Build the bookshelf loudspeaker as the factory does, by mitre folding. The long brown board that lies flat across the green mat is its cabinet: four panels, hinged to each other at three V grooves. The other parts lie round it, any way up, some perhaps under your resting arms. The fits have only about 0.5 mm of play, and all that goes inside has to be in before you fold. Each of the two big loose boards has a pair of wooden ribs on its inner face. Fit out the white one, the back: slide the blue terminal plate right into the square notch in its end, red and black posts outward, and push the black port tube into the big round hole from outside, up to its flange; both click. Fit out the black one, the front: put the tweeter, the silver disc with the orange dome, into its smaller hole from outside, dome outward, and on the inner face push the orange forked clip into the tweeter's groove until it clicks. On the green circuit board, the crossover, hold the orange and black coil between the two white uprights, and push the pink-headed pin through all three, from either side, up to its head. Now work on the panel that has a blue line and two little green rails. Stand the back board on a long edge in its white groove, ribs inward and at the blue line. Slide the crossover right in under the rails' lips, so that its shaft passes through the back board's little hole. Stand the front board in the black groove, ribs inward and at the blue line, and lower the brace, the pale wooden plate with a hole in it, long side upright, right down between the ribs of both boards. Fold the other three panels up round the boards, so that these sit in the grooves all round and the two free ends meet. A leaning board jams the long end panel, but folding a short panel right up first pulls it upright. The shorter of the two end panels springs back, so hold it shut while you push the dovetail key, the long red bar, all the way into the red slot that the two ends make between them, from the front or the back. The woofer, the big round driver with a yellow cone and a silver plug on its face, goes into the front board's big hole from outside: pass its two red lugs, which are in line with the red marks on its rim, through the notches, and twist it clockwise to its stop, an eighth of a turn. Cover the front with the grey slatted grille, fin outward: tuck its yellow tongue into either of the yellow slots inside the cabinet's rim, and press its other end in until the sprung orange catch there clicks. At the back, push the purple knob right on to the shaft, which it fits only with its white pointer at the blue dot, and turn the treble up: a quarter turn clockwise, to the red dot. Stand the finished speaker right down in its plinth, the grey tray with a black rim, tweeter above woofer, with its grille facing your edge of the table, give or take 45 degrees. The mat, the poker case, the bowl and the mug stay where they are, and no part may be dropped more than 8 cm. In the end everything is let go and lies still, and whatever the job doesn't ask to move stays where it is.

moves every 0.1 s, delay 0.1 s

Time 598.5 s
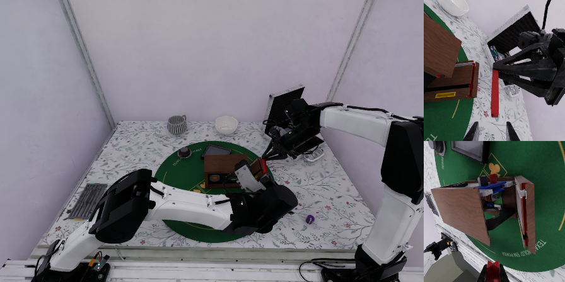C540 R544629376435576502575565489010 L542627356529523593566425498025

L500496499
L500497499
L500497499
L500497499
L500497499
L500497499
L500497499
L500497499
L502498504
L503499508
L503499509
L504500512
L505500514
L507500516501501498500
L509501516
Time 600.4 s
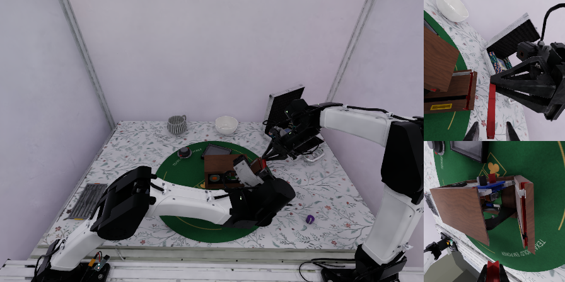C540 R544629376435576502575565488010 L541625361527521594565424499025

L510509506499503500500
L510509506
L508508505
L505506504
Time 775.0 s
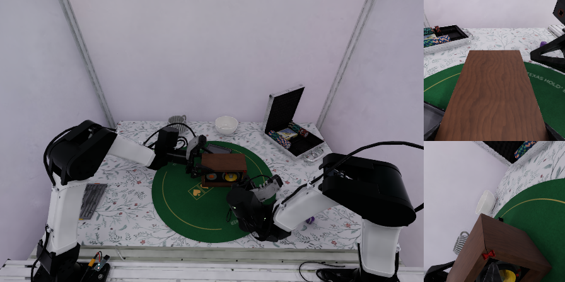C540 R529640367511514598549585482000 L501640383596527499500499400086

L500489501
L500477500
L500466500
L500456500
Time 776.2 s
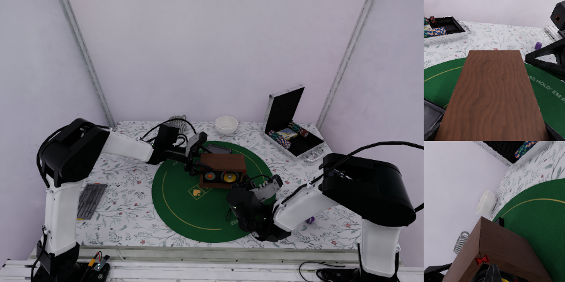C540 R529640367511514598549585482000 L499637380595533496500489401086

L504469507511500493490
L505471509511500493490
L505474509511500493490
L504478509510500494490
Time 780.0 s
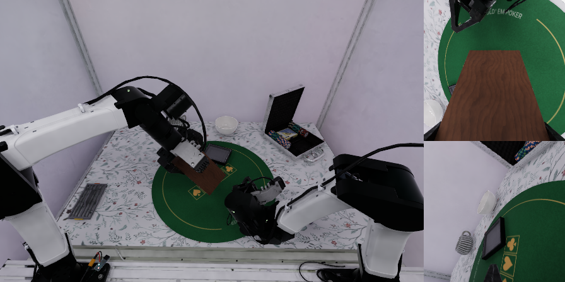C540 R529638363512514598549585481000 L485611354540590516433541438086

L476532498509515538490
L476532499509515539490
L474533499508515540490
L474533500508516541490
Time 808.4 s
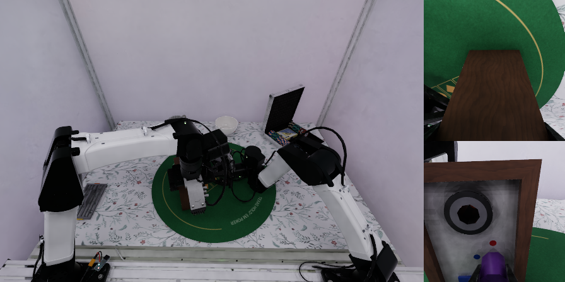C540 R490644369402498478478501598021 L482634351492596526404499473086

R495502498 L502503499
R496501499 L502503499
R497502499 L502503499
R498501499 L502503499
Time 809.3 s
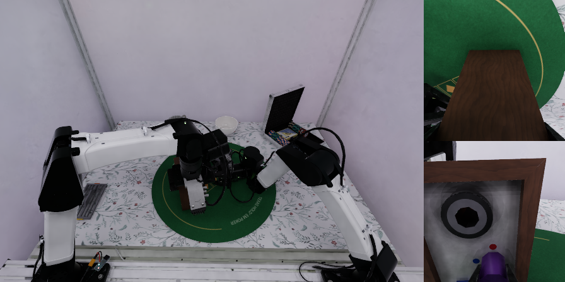C540 R488644369402498479478501598021 L482634351492596526404499473086

L502503499
R498501497500498499490 L506502500500501498490
R496500495500497499490 L511501501501502496490
R495500493500496499490 L515500502501502494490
R493500491500496499490 L519499503502503492490
R493500491500496499490 L519499504502502492490
R493500491500496499490 L518499504502502492490
R493500491500496499490 L518499504502502492490
R493500492500496499490 L518499504502502492490
R495500493500497499490 L515500503501502494490
R496500495500497499490 L512501503501501495490
R497500496 L509501502500501496490
R498501497 L506502502500501497490
R499501498500498499490 L504503501500500498490
R500501500 L501503500499500500490
L501503500
L501503500
L502503499
L502503499
L502503499
L502503500
L501503499
L502503499
L502503499
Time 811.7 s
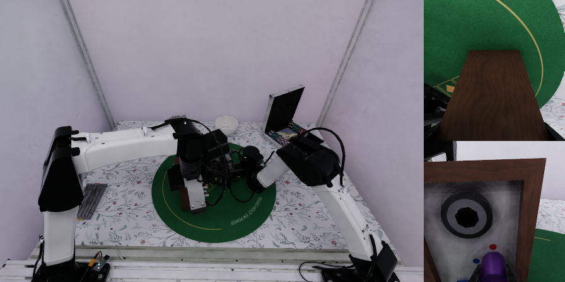C540 R488644369403498478478501597021 L482634351492596526404499473086

L501503500
R499501498493499498490 L502503499
R498500497485499496490 L502503499
R498500498479499494490 L501503500
R498500498475499493490 L501503500
R498500498474499492490 L502503499
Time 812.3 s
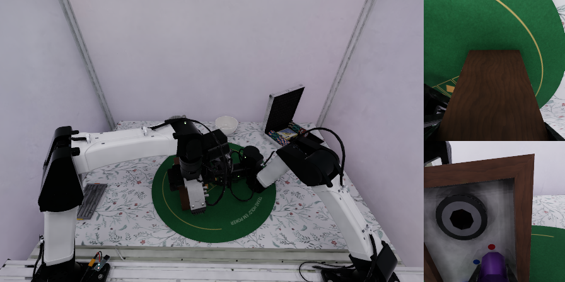C540 R488644369403498478478514596021 L482634351492596526404499473086

R498500497473498492490 L502503499
R499500497472498491490 L502503500
R499500497471498491490 L502503500
R499500498471498491490 L502503500
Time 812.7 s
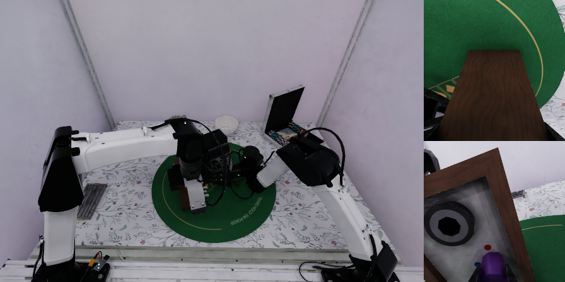C540 R488644369403499478479534592021 L482634351492596526404499473086

R499499498471498491490 L502503499
R499499498471498491490 L502503499
R499499498471498491490 L502503499
R499499499471498490490 L502503499
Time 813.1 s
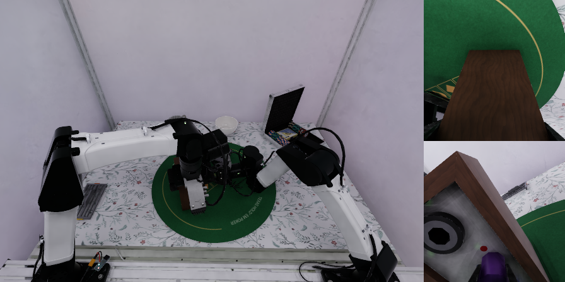C540 R488645369403499477481558579021 L482634351492596526404499473086

R500499499471499490490 L502503500
R500499499471499490490 L501503500
R500499500471499490490 L502503499
R500499500470499490490 L502503499
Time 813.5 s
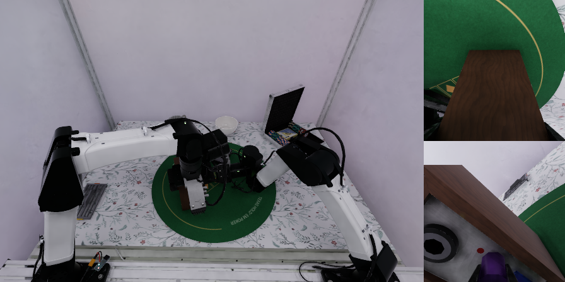C540 R488645369403500477484573566021 L482634351492596526404499473086

R500499500470499490490 L502503500
R500499500470499490490 L501503499
R500499500470499490490 L502503499
R500499499470499489490 L502503499
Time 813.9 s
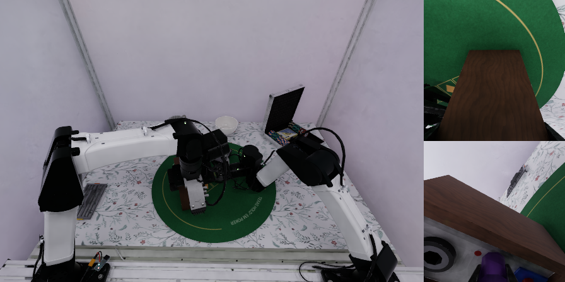C540 R488645368403500476489588547021 L482634351492596526404499473086

R500499500470499490490 L502503500
R500499500470499489490 L502503500
R500499500470499489490 L501503499
R500499500475500491490 L502503499
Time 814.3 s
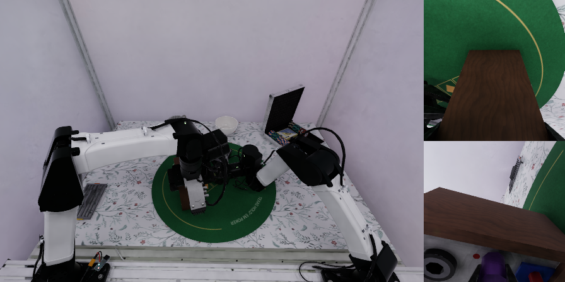C540 R488645368403501475495597525021 L482634351492596526404499473086

R500499500479500492490 L502503499
R500499499482500493490 L502503499
R500499499484500494490 L502503500
R500499499485500494490 L502503499
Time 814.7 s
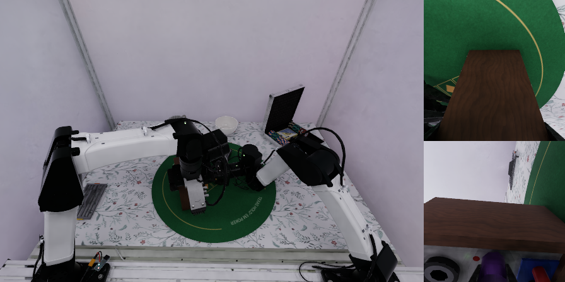C540 R488645368403501474499600508021 L482634351492596526404499473086

R500499499486500494490 L502503499
R500499500487500494490 L502503499
R500499499487500494490 L502503499
R500499499486500494490 L502503500
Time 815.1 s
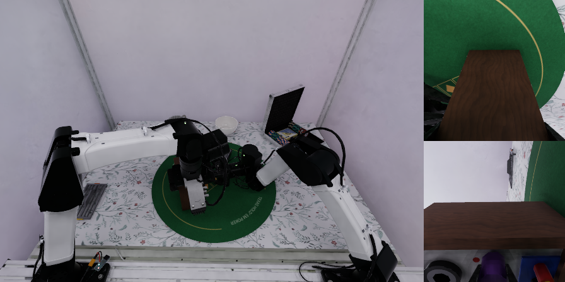C540 R488645368403501474501600500021 L482634351492596526404499473086

R500499500486500494490 L501503499
R500499499488500495490 L502503499
R500499499491499495490 L502503499
R500499500493500496490 L502503499
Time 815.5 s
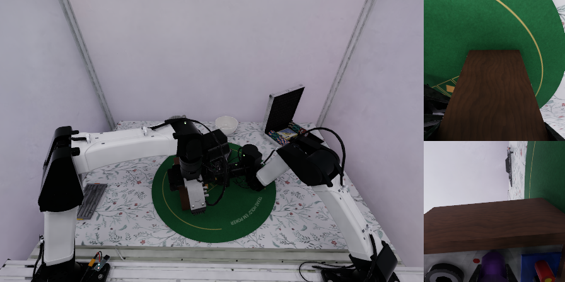C540 R488645368403502474504600492021 L482634351492596526404499473086

R500499499494499496490 L502503499
R500499500495500496490 L502503500
R500499499495500497490 L502503499
R500499500495500497490 L502503499
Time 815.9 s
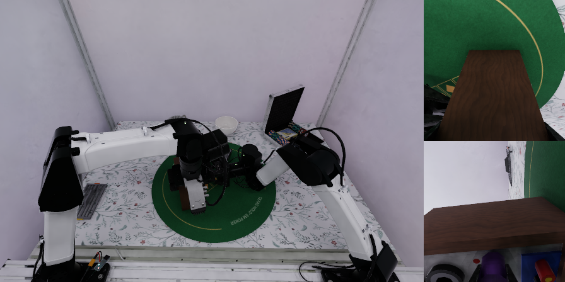C540 R488645368404502474504600491021 L482634351492596526404500473086

R500499500495500497490 L502503499
R500499499496500497514 L502503500
R500499500496500497510 L502503499
R500499499496500497508 L502503500
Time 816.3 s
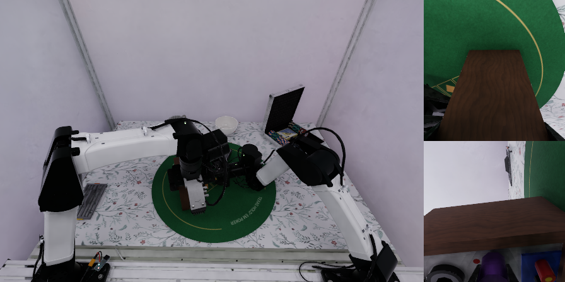C540 R488645368404502473505599490032 L482634351492596526404500473086

R502499501497500497500 L502503499
R503497502 L502503499
R503496502 L502503499
R503497502 L502503499
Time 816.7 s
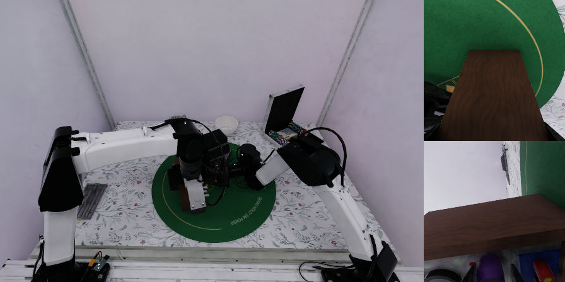C540 R488644368404504473507599486031 L482634351492596526404500473086

R503500501 L502503499
R503503501 L502503499
R502503500 L502503500
R502503500 L502503499
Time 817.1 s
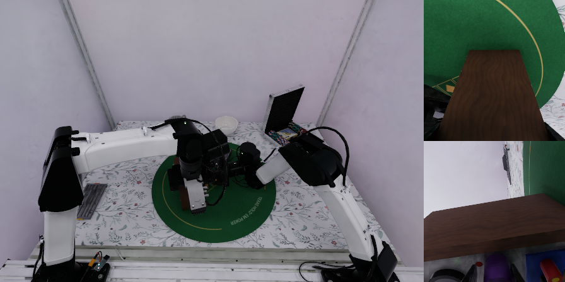C540 R488644368404504473507599487031 L482634351492596526404500473086

R501503499 L502503499
R501503499 L502503499
R501503499 L502503500
R501503499 L502503500
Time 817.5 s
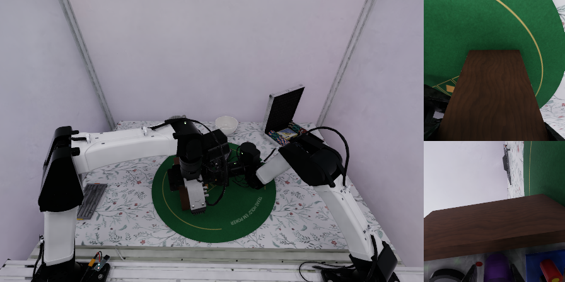C540 R488644368404504473507599488031 L482634351492596526404500473086

R501502499 L502503499
R501503499 L502503499
R501503499 L502503499
R501502499 L502503499
L502503500
L502503499
L501503499
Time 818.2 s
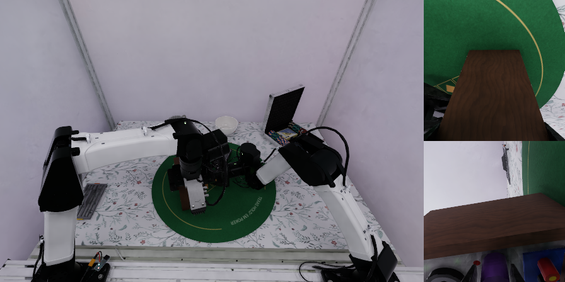C540 R488644367404504473507599487031 L482634351492596526404500473086

L502503499
L500502499
L498500499
L498500499
L498500499
hold
L498500499
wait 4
L498500499499501500514
L498500499499501500510
L498500499499501500509
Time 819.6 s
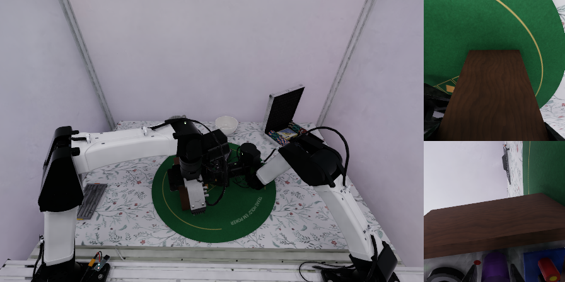C540 R488644367404504473507599488031 L483634351493596527404501473094

L495498498
L495498497
L495498497
L496498497
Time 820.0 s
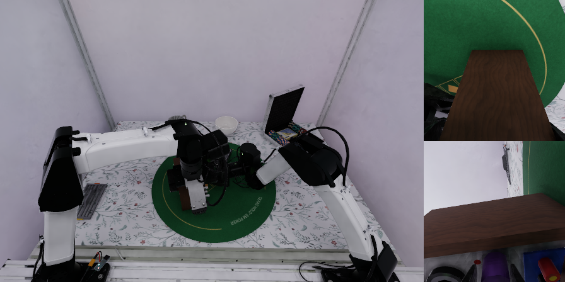C540 R488644367404504473507599488031 L483634351493596527404501473094

L496498497
L495498498
L495498498
L495498498
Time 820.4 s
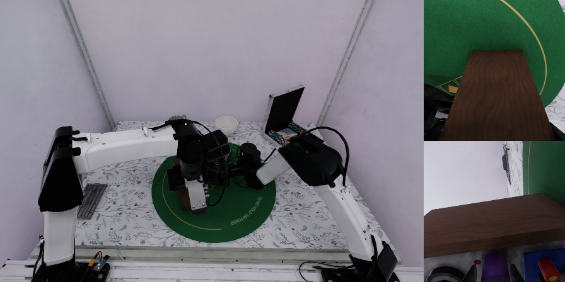C540 R488644367404504473507599488031 L483634351493596527403501474094

L495498499
L496498499
L496498499
L497498499
L498498498
L498498499
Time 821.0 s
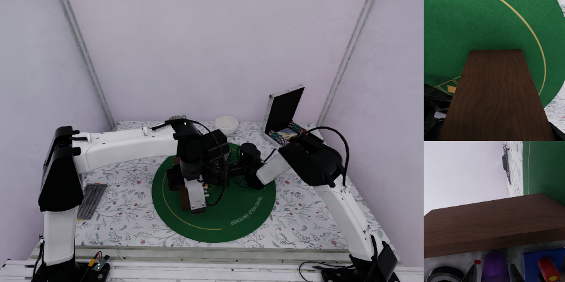C540 R488644367404504473507599488031 L482634351493596526403500474094

L499498499
L500498499
L500498500
L501498500
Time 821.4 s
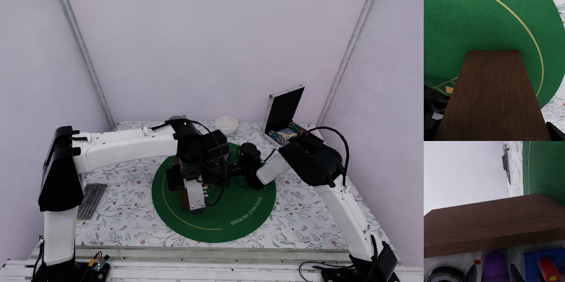C540 R488644367404504473507599488031 L482634351492596526403499474094

L501498500
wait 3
R511500504501500501500 L501490497
R522500508502500502500 L502482494
R533499510503501502500 L503472492501499499500
R539496511504502503500 L504467491501498499500
R541489501504506501500 L502468489501492497500
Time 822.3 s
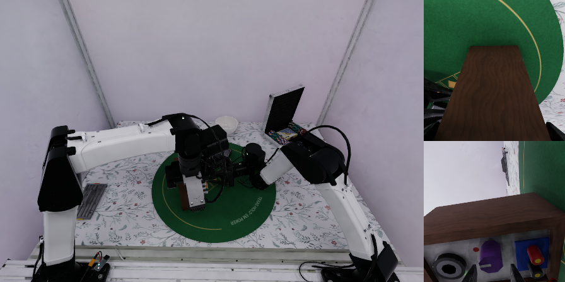C540 R496647370403504476507599487031 L482627351494596527404501473094

R540480491505509501500 L500471488501488495500
R532473487507509501500 L498479489500487496500
R527465486512513499500 L496482492501483494500
R525468485513517496500 L496482495501480491500
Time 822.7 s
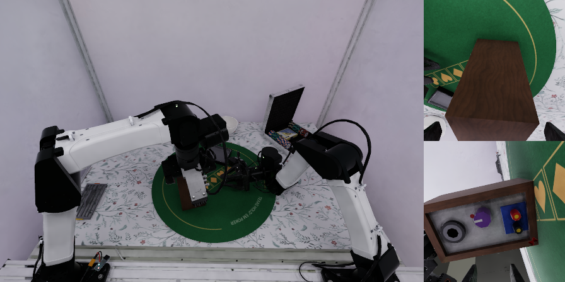C540 R507645366402506482509598484031 L482620349495596527407505465094

R520478488509515495500 L497487496501483492500
R516483490509516492500 L497487497501481491500
R513490490509517488500 L495489498500479490500
R514496484507519483500 L492491499499475489500
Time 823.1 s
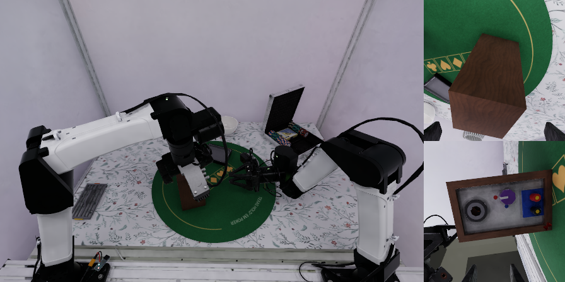C540 R515637360401512499512599491031 L480615348498596528415513449094

R512492483510519481500 L488491501498473489500
R506493484512518479500 L484494502497471490500
R505502485510518476500 L483497503497471491500
R504508488509517473500 L481501502496471492500
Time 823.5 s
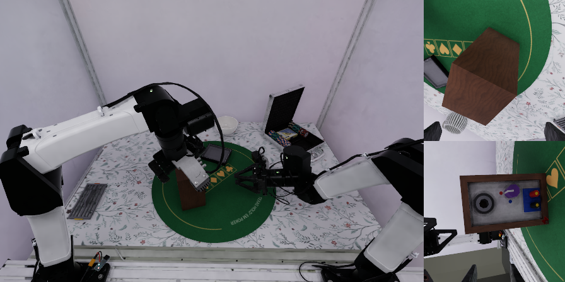C540 R517629353405524518525597500031 L475610349502596527432521430094

R504511490509517472500 L480503503495471492500
R502511492510516471500 L478503504495471493500
R499506494512515471500 L477504505495470493500
R495497498515513472500 L475506505495470494500
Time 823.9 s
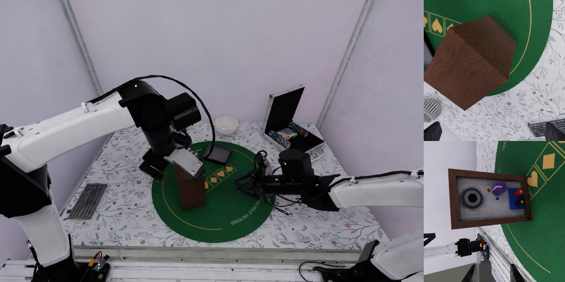C540 R516631348414542530544590503031 L469610350501597525451522416094

R493491500517512474500 L474508505495470495500
R493490502517511475500 L474509505495472496500
R494491503516510477500 L476509505495475496500
R496492504515509480500 L480510504496479497500
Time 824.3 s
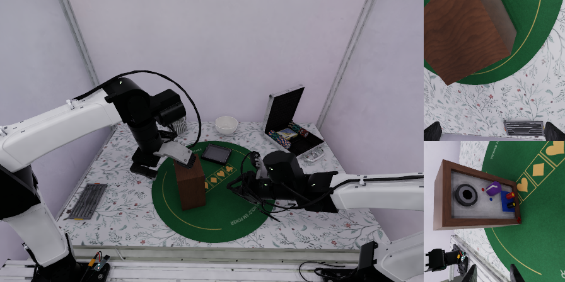C540 R512629345427554542563577509031 L459610352499598521477521405094

R496495505513507483500 L484510504496482498500
R498498505510506485500 L489509503497485499500
R497497504509505487500 L491509503497488499500
R495494504508504490500 L492510502497490499500
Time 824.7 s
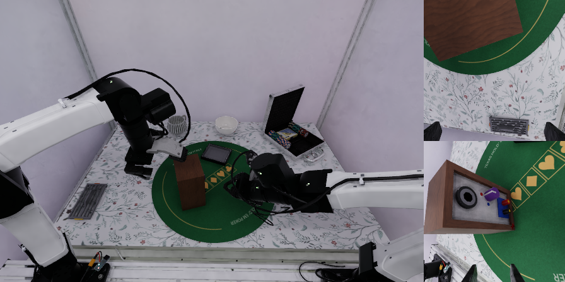C540 R511628345439560552575565513031 L453611353498598519494518402094

R494493502508503491500 L492509502497491499500
R494493502507502491500 L493508503498491499500
R493492502507502492500 L494507503498491499500
R494492502506501493500 L496508503498493500500
